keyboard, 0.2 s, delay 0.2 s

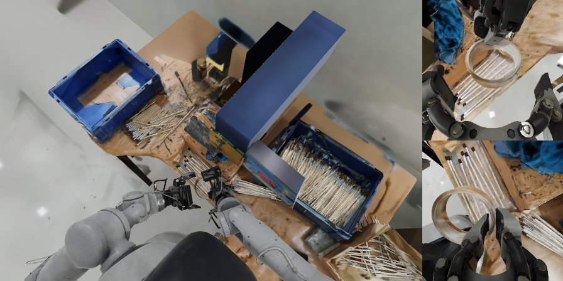R 19 1105 219, -24 75 62, 93 0 36, 9. L -51 1101 196, 87 38 32, 17 37 -91, 119. Camera 1205, 0 94 34, 100 0 0

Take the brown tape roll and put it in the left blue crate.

R> x9 L> d7 f3 w2
